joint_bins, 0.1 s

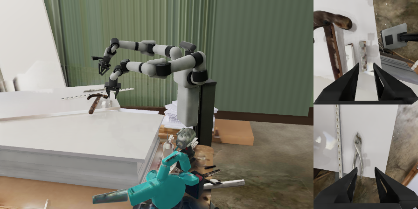R joints -68 70 -40 -77 50 70 -37, 483 -484 340, 43 4 -90, 11 -99 1, 44. L joints -83 11 -67 -85 9 45 -71, 481 -101 270, 6 -17 -98, -95 28 -11, 36. Camera 826 1701 880, -32 -88 -34, -94 34 0

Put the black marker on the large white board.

128 128 128 128 128 128 128 127 127 141 127 116 130 122 128 103
